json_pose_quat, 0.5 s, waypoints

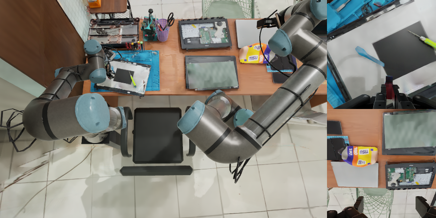R 374 -464 442, 50 -2 -87, 0 100 -3, 87. L 326 329 68, 0 0 -100, -62 -79 0, 13. Camera -208 4 1136, 29 0 -96, -1 -100 0
{"right": {"position": [0.374, -0.464, 0.442], "rotation": [0.258, -0.003, 0.966, -0.013], "gripper": 0.087}, "left": {"position": [0.326, 0.329, 0.068], "rotation": [0.002, -0.945, 0.327, 0.000], "gripper": 0.013}}

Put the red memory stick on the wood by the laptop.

{"left": {"position": [0.407, 0.158, 0.076], "rotation": [0.001, -0.976, 0.216, 0.002], "gripper": 0.000}}
